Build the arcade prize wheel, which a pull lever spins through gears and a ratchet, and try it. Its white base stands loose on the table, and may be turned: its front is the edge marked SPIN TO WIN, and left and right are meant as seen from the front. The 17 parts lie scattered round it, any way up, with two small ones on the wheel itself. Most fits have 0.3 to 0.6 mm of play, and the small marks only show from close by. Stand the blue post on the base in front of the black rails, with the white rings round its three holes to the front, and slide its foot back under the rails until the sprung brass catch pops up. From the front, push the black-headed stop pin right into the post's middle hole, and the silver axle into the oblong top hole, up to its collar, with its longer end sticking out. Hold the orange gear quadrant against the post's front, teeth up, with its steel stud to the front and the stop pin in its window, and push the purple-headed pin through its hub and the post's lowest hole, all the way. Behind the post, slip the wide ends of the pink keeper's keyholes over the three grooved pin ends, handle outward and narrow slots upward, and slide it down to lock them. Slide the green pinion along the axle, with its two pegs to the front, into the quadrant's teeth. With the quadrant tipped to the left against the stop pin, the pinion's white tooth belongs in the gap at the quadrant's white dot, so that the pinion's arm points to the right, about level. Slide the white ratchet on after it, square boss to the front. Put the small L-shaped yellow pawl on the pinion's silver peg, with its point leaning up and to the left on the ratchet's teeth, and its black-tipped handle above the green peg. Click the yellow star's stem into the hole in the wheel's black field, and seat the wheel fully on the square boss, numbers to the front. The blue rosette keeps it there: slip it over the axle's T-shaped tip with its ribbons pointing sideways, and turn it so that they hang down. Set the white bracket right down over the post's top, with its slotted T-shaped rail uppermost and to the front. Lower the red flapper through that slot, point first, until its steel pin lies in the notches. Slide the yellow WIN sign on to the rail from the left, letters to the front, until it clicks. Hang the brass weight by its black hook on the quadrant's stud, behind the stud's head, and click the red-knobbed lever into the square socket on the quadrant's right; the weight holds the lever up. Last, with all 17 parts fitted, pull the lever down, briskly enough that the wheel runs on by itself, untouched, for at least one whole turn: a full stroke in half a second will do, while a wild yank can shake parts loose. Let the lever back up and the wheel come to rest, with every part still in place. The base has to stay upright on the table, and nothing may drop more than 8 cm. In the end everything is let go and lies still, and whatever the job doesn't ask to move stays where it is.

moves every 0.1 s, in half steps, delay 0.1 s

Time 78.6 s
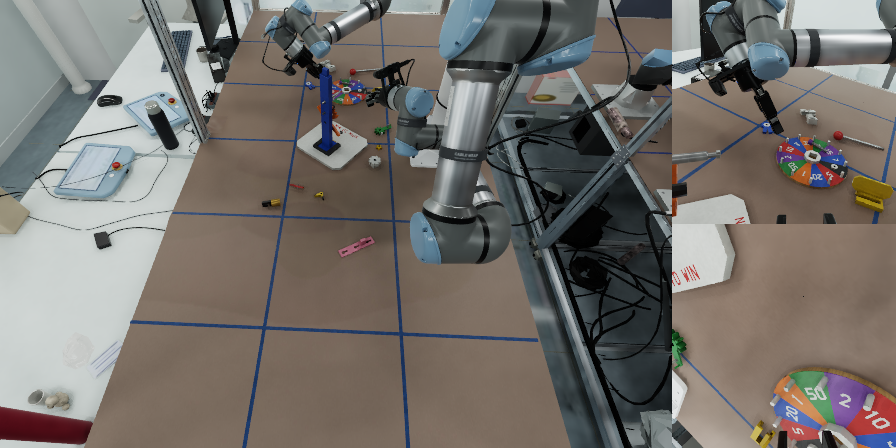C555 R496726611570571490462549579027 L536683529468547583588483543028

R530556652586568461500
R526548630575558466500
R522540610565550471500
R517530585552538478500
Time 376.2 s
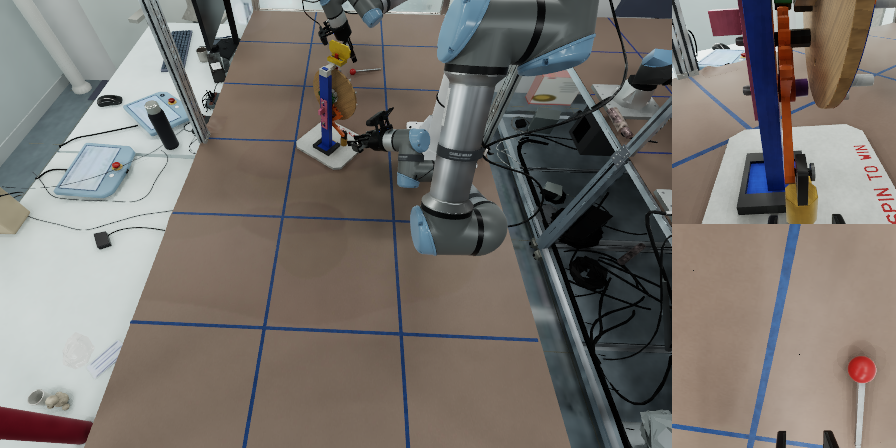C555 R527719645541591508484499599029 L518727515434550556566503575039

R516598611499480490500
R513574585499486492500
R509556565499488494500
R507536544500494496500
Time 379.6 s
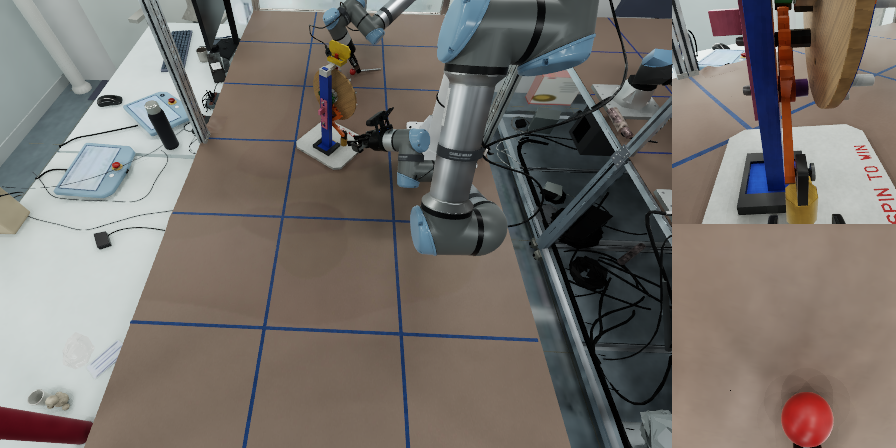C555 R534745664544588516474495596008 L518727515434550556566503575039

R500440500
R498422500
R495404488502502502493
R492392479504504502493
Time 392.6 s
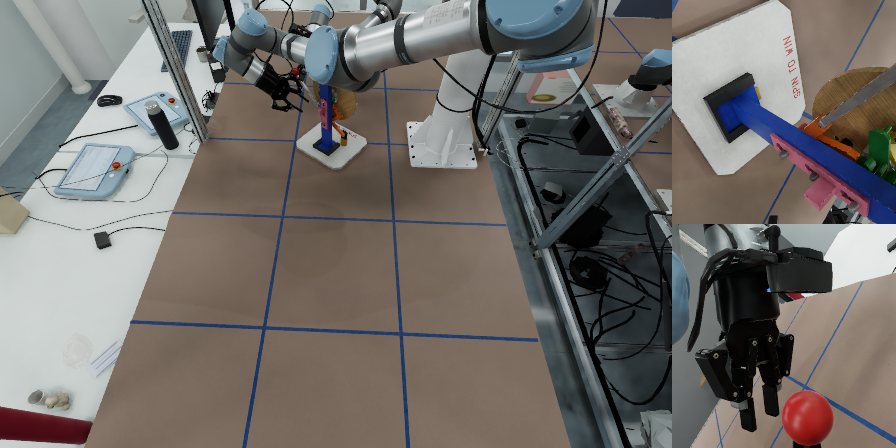C555 R470685552475533409453578541007 L475691520578563496558432545039

R496496502
hold
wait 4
L500492496507514505500
L499486492515528510500
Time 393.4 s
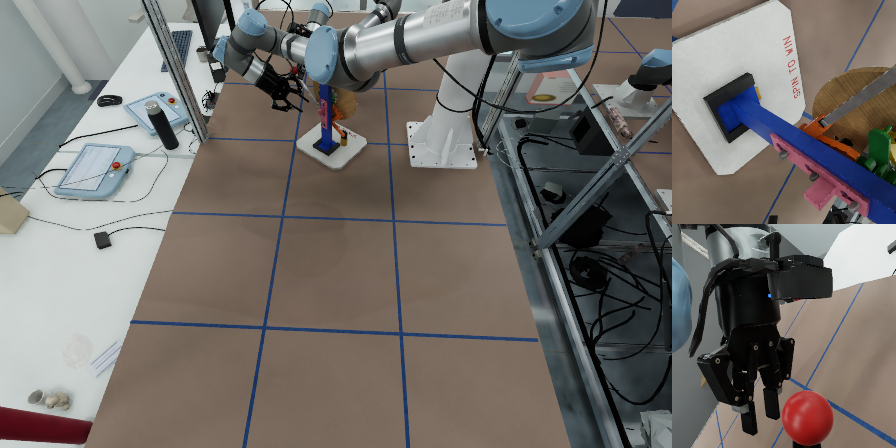C555 R469684552476533409453578541007 L475691520577563496558432545039

L498470484529558525500
L497456476540582536500
L497444470549606549500
L496434466556622558500
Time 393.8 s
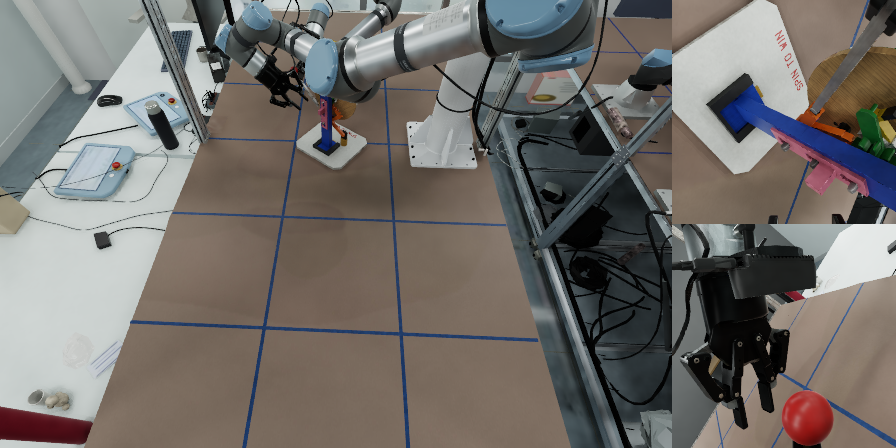C555 R469684552476533409453578541007 L475687518570570488571434525039

L496428464557630566500
L494424464556632573500
L495426468550624573500
L495428470546616572500
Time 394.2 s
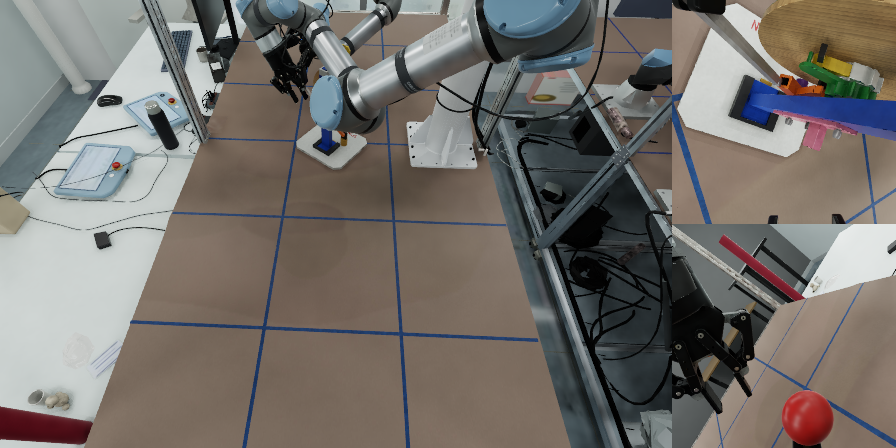C555 R469684552476533409453578541007 L473679514539589478584456470039

L496436476539598564500
L498442480532582559500
L501456486525562546500
L501466490520546536500
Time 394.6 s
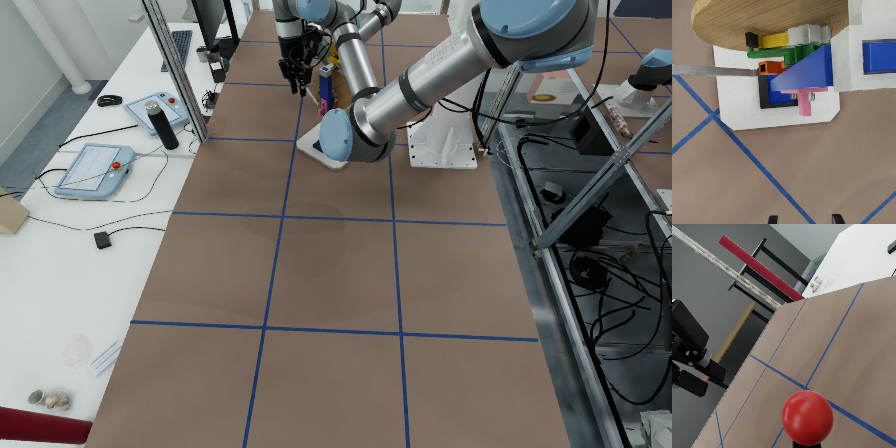C555 R469684552475533409453578541007 L472672510504599485570487430039

L501478494512528523500
L502488498507518513500
L504496500505510508500
hold
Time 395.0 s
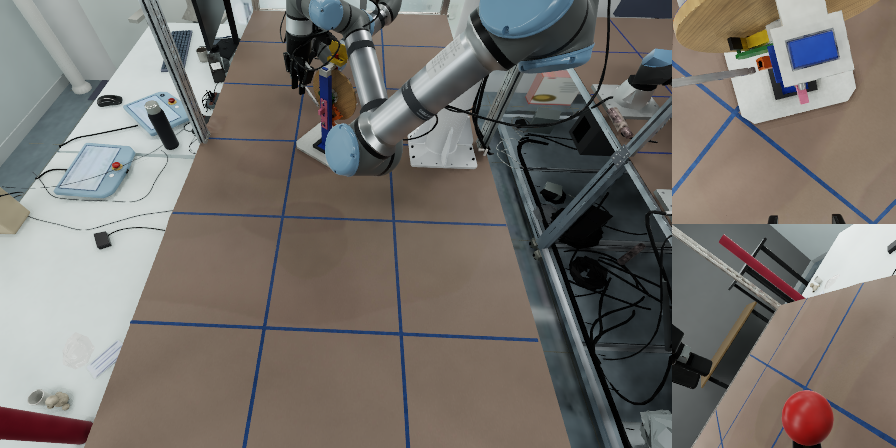C555 R469684552476533409453578541007 L472668509490599492560499420039

L504502502
L504502502
hold
hold
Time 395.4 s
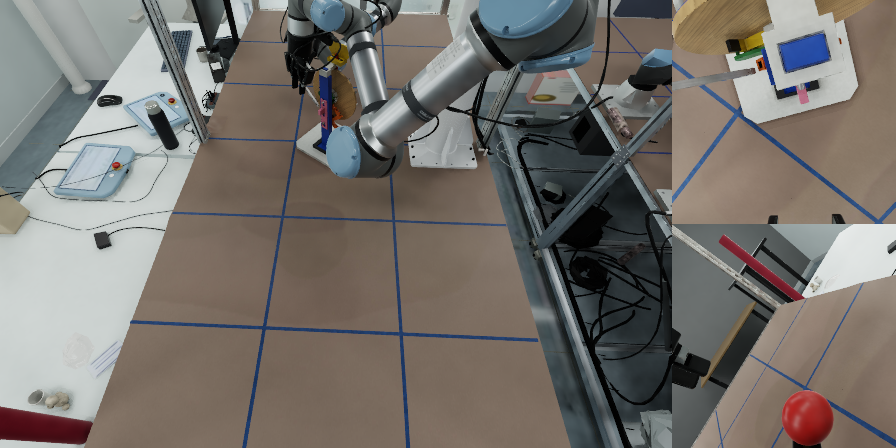C555 R469685552476533409453578541007 L472668509489599493559501419039

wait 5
R502500500500496500493
R504502500500494500493
R504504500500490500493
R504502500500492500493
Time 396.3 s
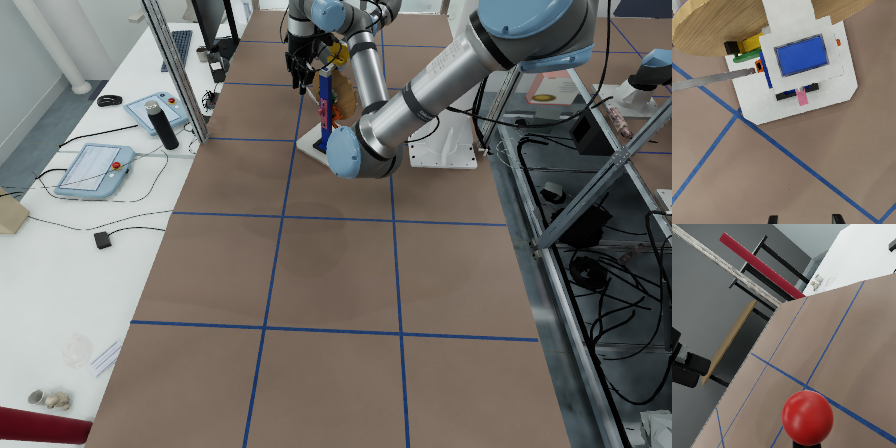C555 R470685552477533409452578540007 L473668510489599493559501419039

R504504498500494500493
R504504498
R506504495
R506504495
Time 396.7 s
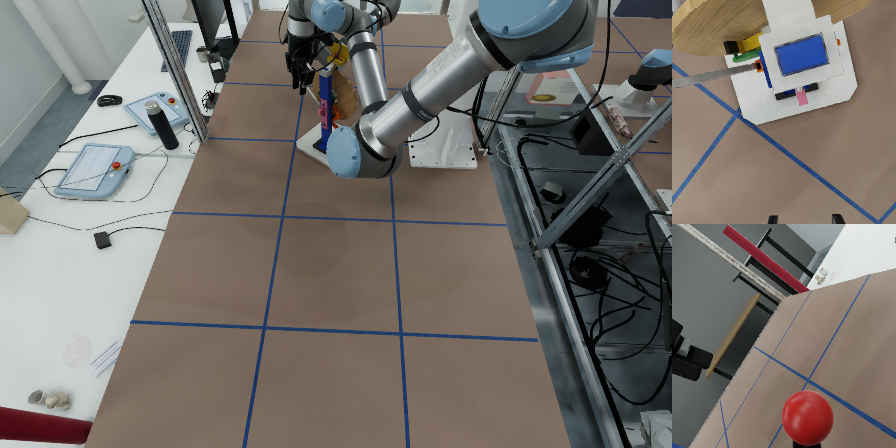C555 R471686552480533408451578539007 L473668509489599493559500419039

R505504493
R505506493
R505506493
R505506493
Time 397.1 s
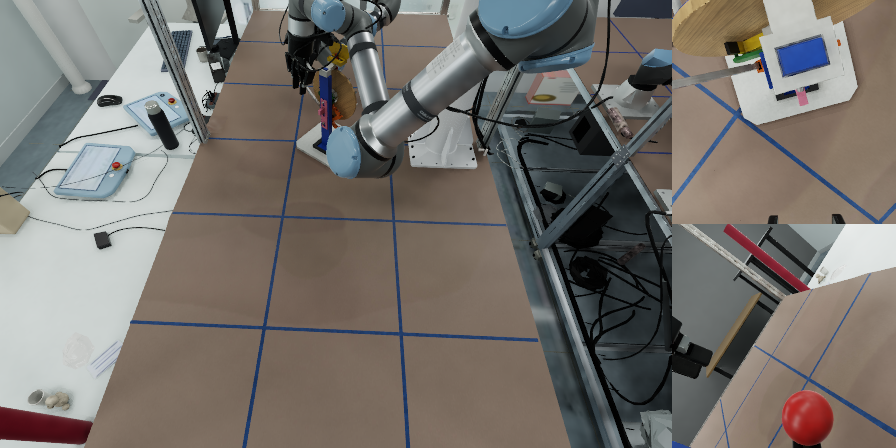C555 R471686551480533408451578539007 L473668510489599493559500419039

R505506493
R504504496
R502504498
hold
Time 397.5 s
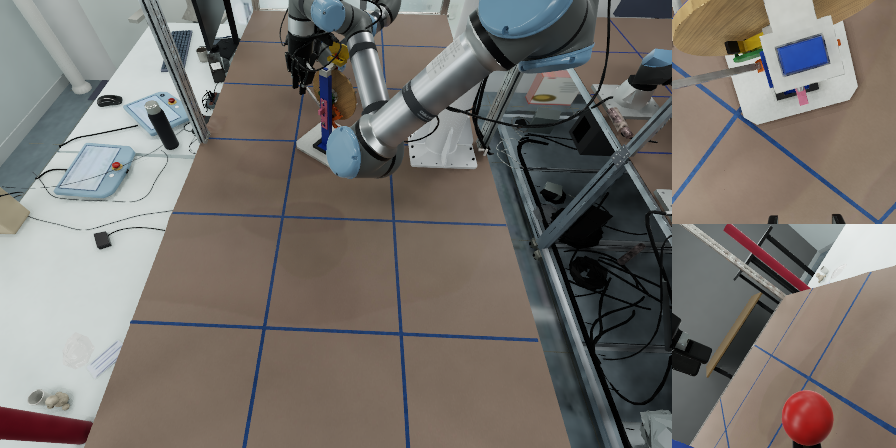C555 R472687551480533408451578539007 L472668510489599493559501419039

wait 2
R502502498
R506504495
R508506495
R509508493
R509508493
R509508493
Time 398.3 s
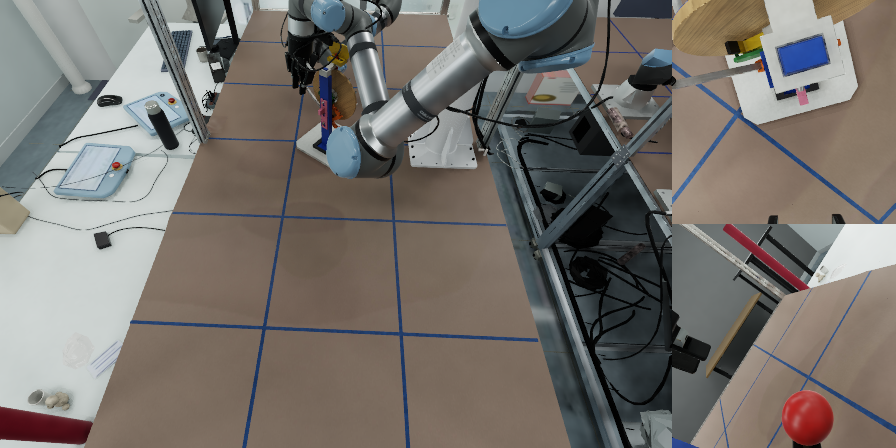C555 R473688550480533408451578539007 L472668510489599493559501419039

R509508493
R509510491
R509510491
R509510491
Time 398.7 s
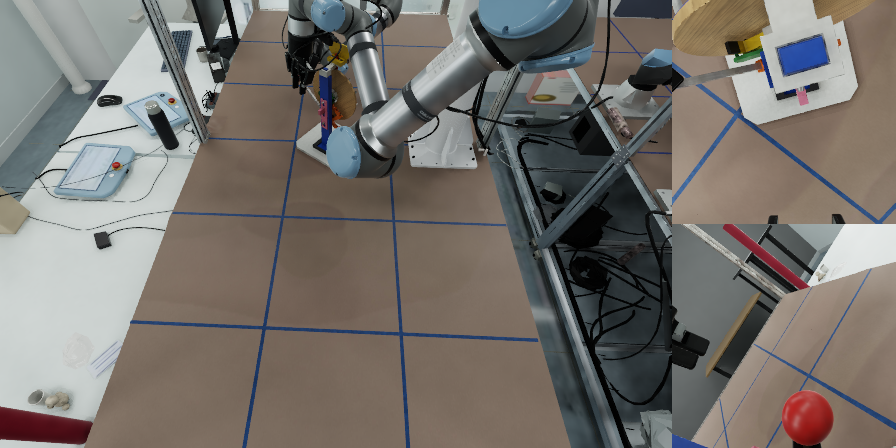C555 R474689549480533408451578539007 L472668510489599493559501419039

R509510493
R509508493
R509508493
R509508493
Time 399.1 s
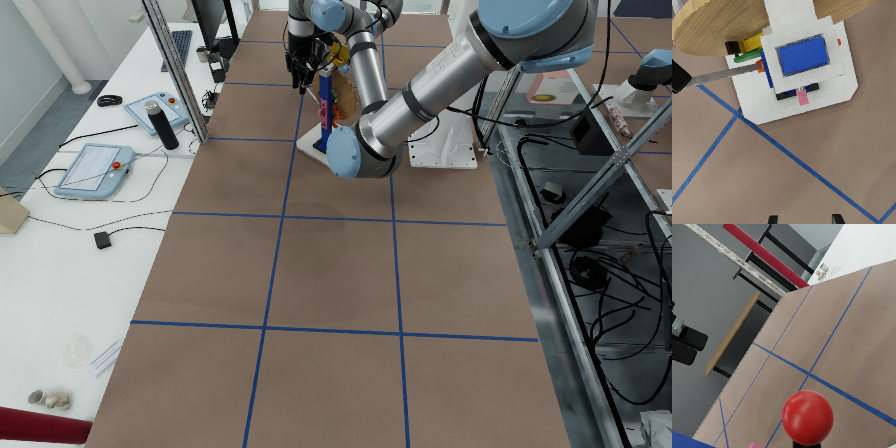C555 R475690548480533408451578539007 L472668510489599493559501419039

R507506493
R506504495
R504502498
hold
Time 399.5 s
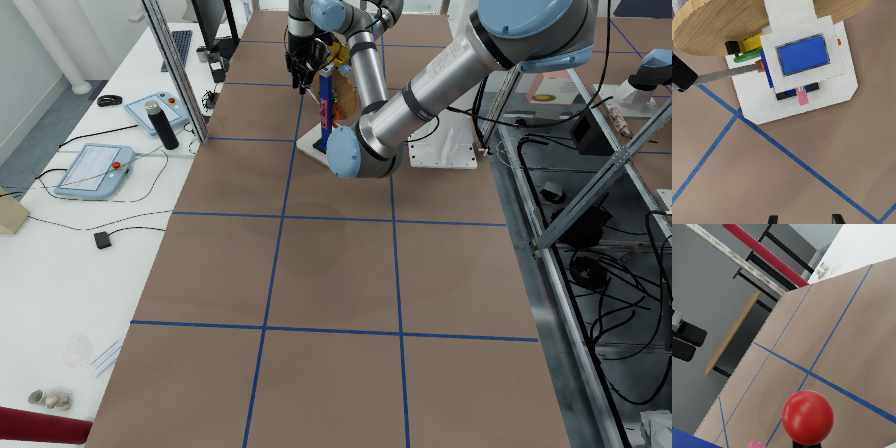C555 R476691547480533408451578539008 L472668510489599493559501419039

hold
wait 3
R500500500500500500514
R500500500500500500510
R500500500500500500510
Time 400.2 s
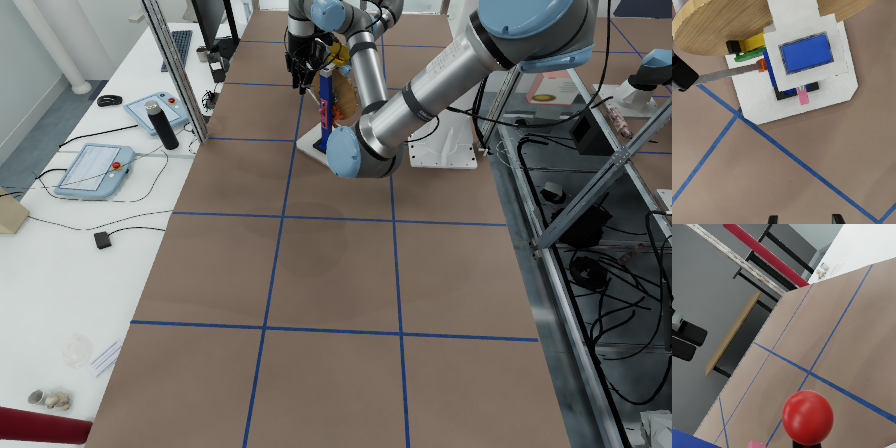C555 R476691547479533408451578539008 L472668510489599493559501419039

R500500500500500500510
R504494516500500500506
R505488532
R509482549
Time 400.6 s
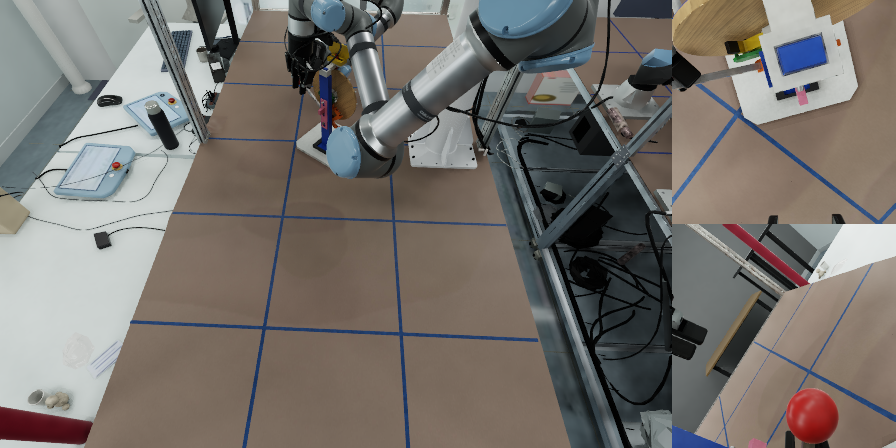C555 R477691548480533408451578539018 L472668510489599493559501419039

R509476563
R508476561
R508478555
R504482540
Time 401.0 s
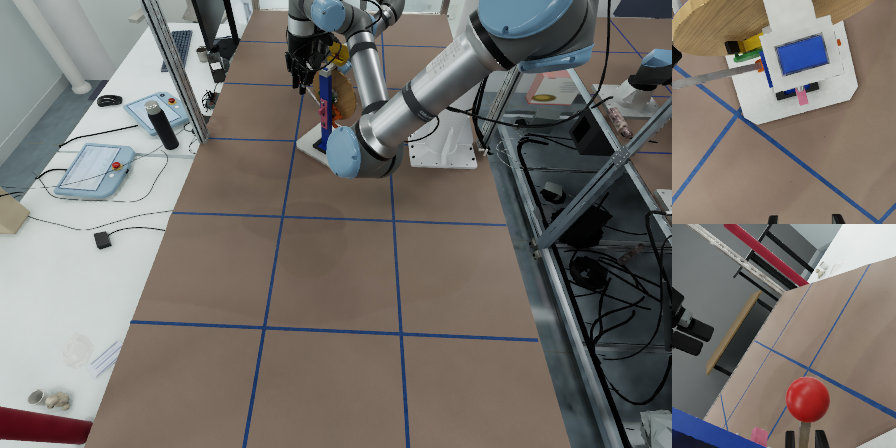C555 R478689554480533408451578539018 L472668510489599493559501419039

R501488526
R499492514
R497494508
R496494504
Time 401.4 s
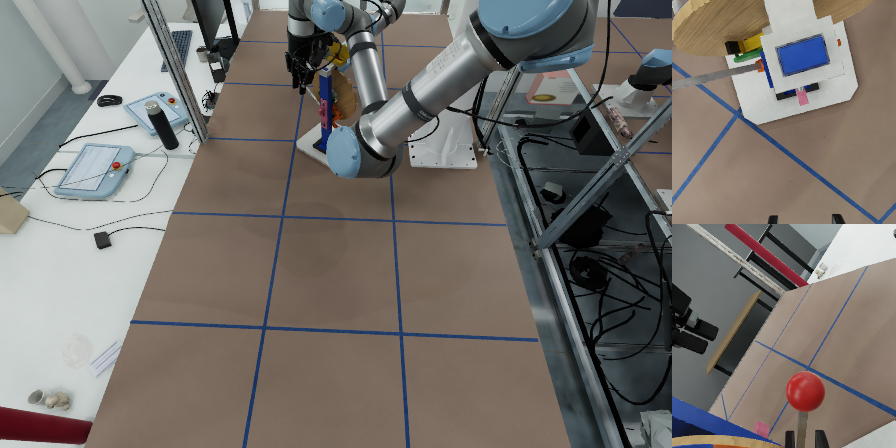C555 R479688557480533408451578539018 L472668510489599493559501419039

R496496504
R496496502
hold
hold
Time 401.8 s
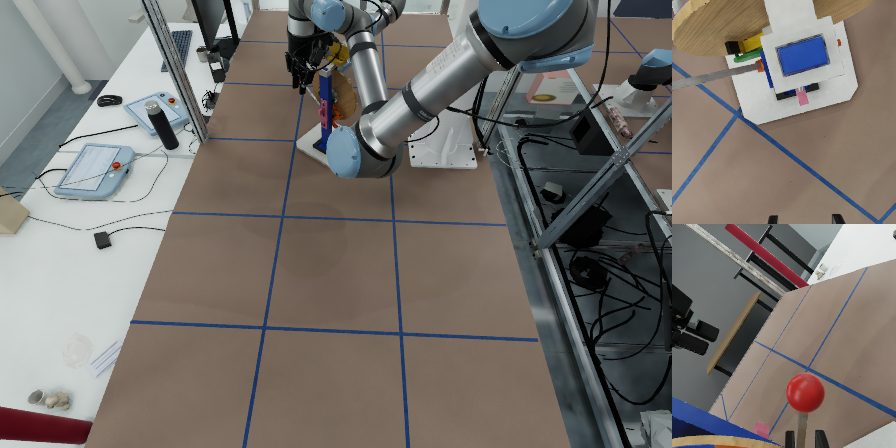C555 R478687558480533408451578539018 L472668510489599493559501419039

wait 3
R494494503505496491525
R486488505510494483525
R475478511519490466525
R465470514525486451525
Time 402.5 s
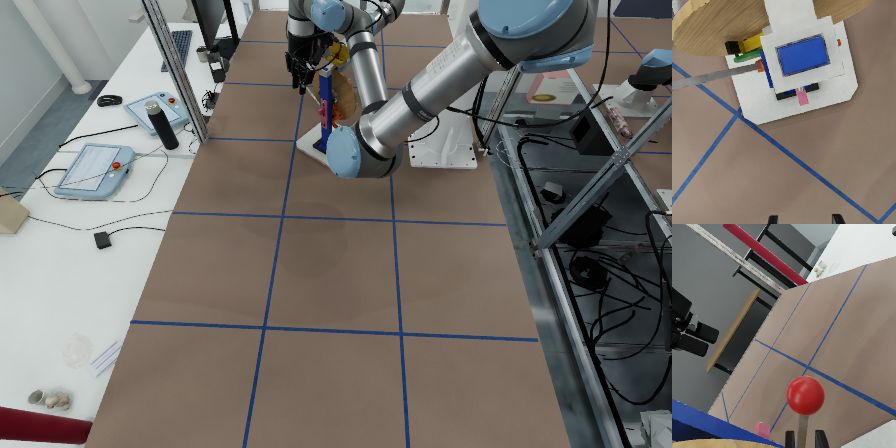C555 R478686558482535408453579540022 L472668510489599493559501419039

R463468516529486447515
R464466518528486445500
R469470515525490453500
R475476513520492462500
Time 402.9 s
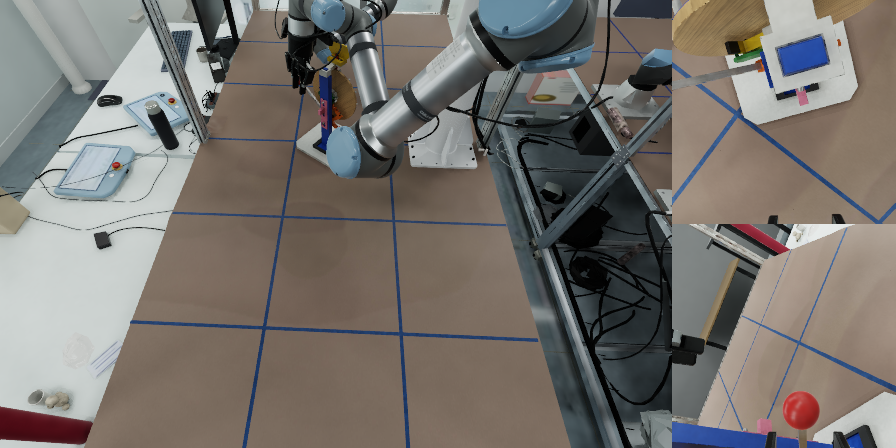C555 R474683560495547412467582546043 L472668510489599493559501419039

R483484510513496474500
R490490505508498485500
R494494503505498491500
hold
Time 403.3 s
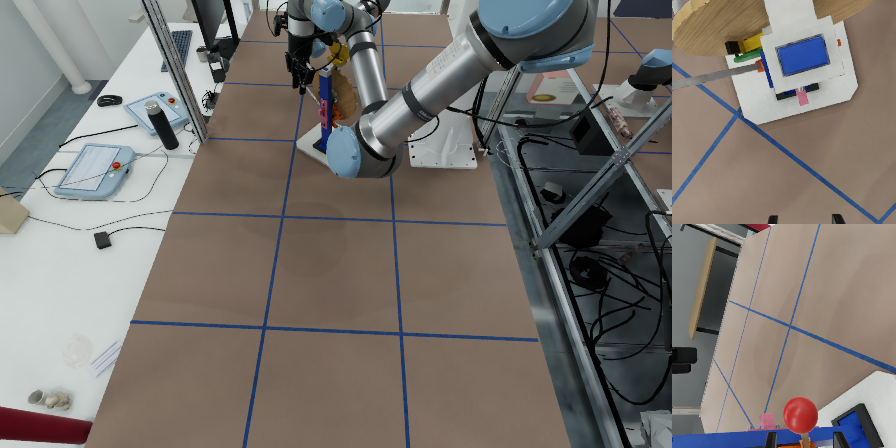C555 R471681561504553415476583551043 L472668510489599493559501419039

hold
hold
hold
hold
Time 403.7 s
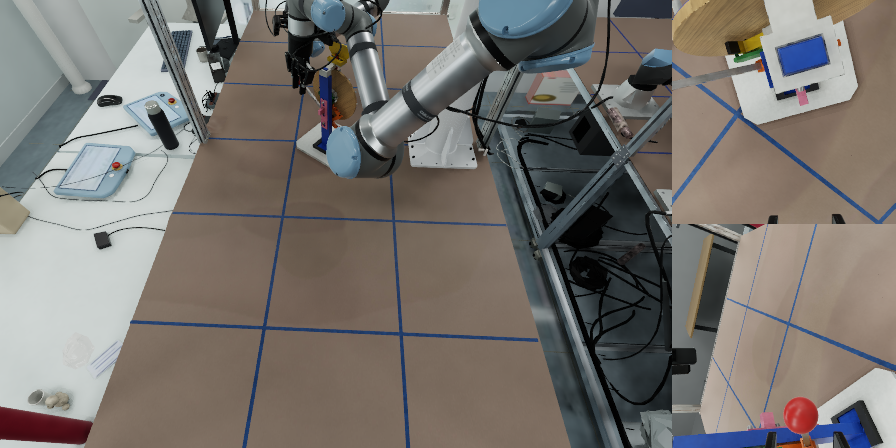C555 R471680561505554416477583551043 L472668510489599493559501419039

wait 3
R503510486
R503520472
R504528457
R507536447
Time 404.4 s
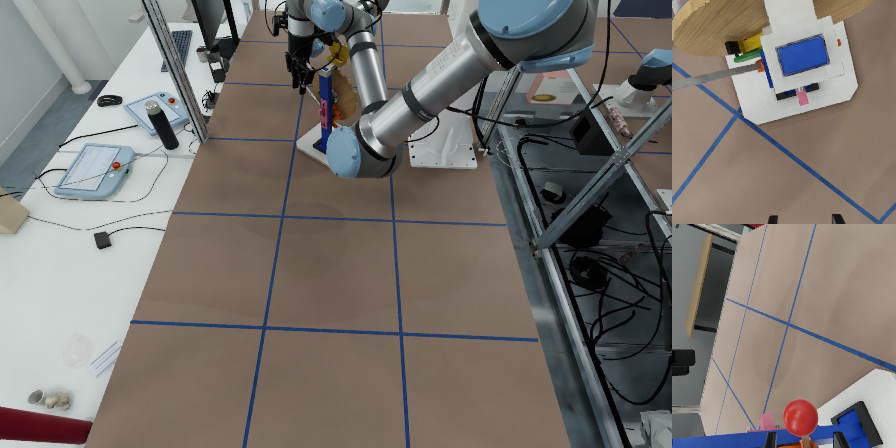C555 R471681560505554416477583552043 L472668510489599493559501419039

R506538441
R506538439
R506536445
R505532451
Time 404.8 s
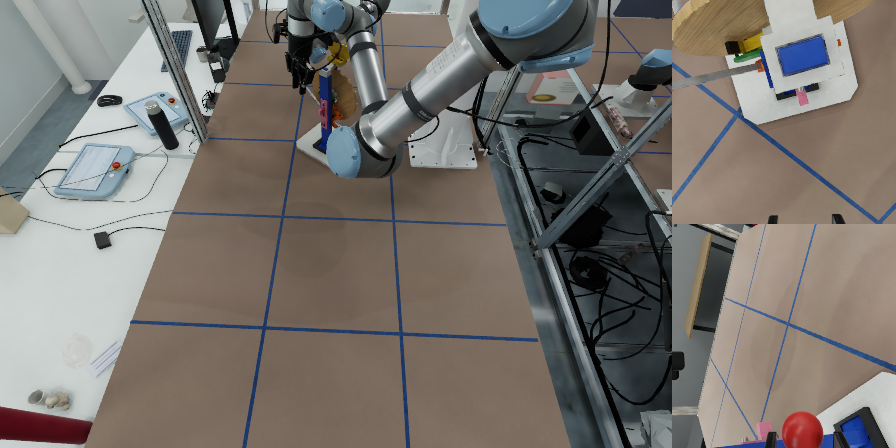C555 R471685554505554416477583552043 L472668510489599493559501419039

R504522465
R503516476
R503510486
R503506492
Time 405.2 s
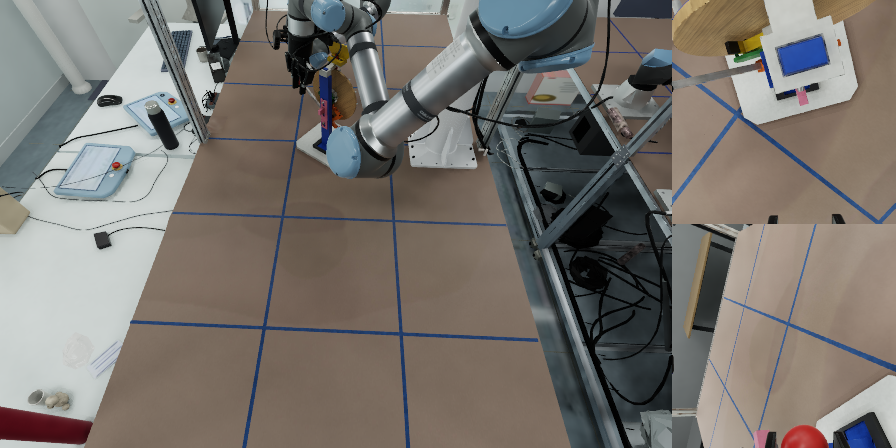C555 R471688549505554416477583552043 L472668510489599493559501419039

R503504494
R504502496
R504502496
hold
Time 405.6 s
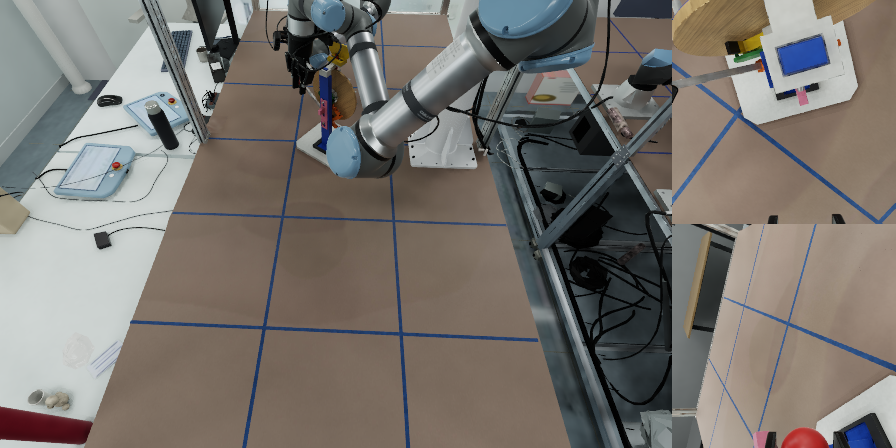C555 R472688549505554416477583552043 L472668510489599493559501419039

hold
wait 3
R461602532
R433678551
R428700560
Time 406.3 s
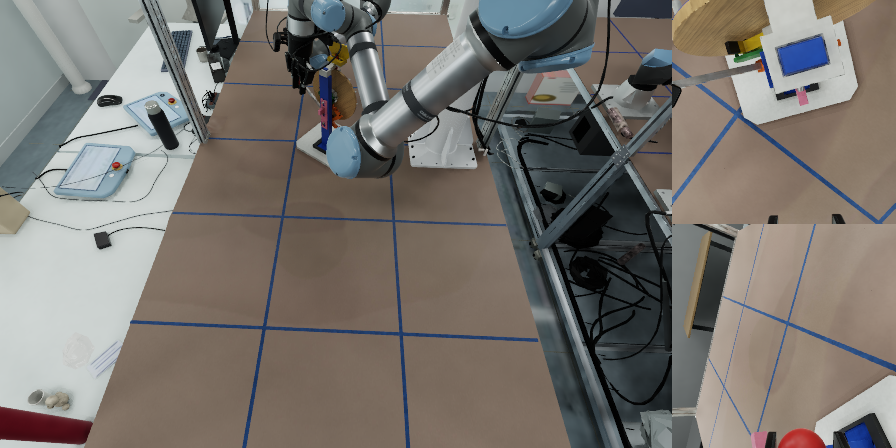C555 R471692549505554416477583551043 L472668510489599493559501419039

R445662550
R470604535
R486554522
R495526513
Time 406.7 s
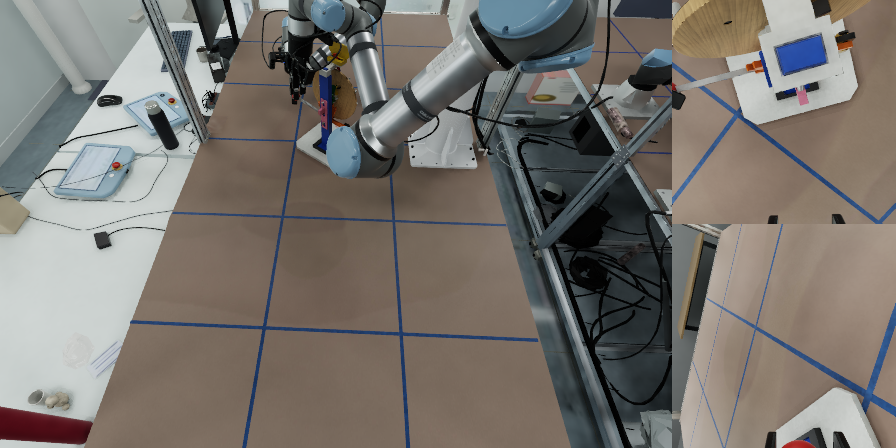C555 R463712555505554416477583551043 L472668510489599493559501419039

R497514508
R499506506
R500502504
hold
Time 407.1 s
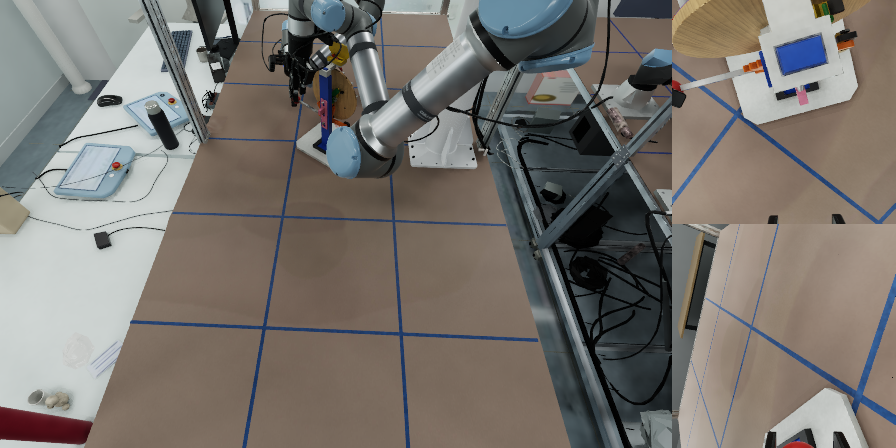C555 R463715556505553416476583551043 L472668510489599493559501419039

hold
hold
hold
hold
